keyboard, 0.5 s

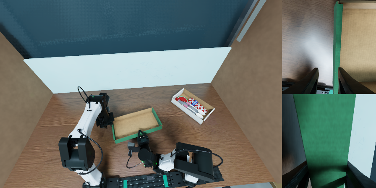R -22 750 294, -29 17 94, 1 -98 18, 43. L -222 704 328, 6 99 -9, 95 -3 31, 28. Camera 872, -2 76 65, 100 2 0

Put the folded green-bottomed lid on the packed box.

R> d8 r17 e2 x43 L> a61 r11 s34 i10 q3 j4
